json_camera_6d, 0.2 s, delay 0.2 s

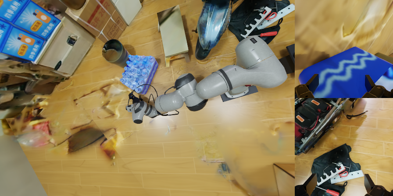R 892 -665 419, 7 -44 90, 93 -29 -21, 88. L -115 -40 1183, -14 -64 76, -79 -39 -47, 88. Camera 1209, -27 -3 -96
{"right": {"position": [0.892, -0.665, 0.419], "rotation": [-0.358, -0.848, -0.391, 0.931, -0.294, -0.214], "gripper": 0.088}, "left": {"position": [-0.115, -0.040, 1.183], "rotation": [-0.598, 0.664, 0.449, -0.789, -0.391, -0.474], "gripper": 0.088}}

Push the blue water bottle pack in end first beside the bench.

{"right": {"position": [0.892, -0.665, 0.419], "rotation": [-0.358, -0.848, -0.391, 0.931, -0.294, -0.214], "gripper": 0.088}, "left": {"position": [-0.109, -0.067, 1.170], "rotation": [-0.613, 0.655, 0.443, -0.777, -0.398, -0.488], "gripper": 0.088}}
